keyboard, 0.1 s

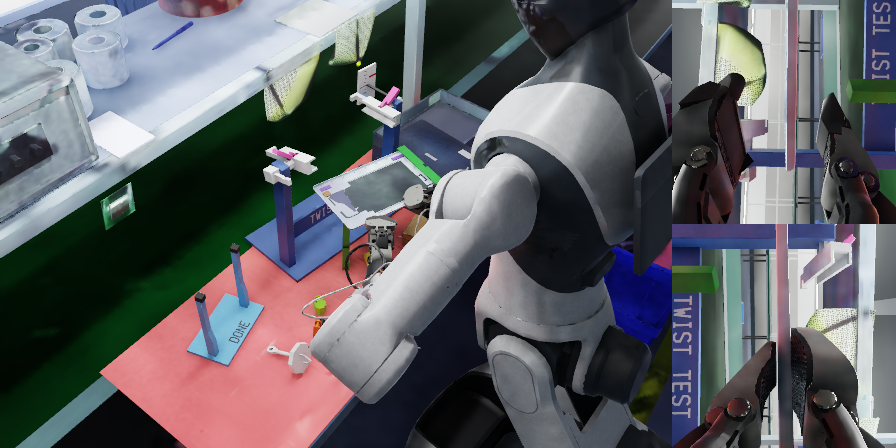R 151 907 1008, -100 -3 1, 3 -100 -2, 7. L 90 903 920, 3 -1 100, 1 100 1, 39. Camera 1140, 0 69 72, 100 0 0

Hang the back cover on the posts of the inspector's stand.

R> f1 w1 x7 L> r1 x1
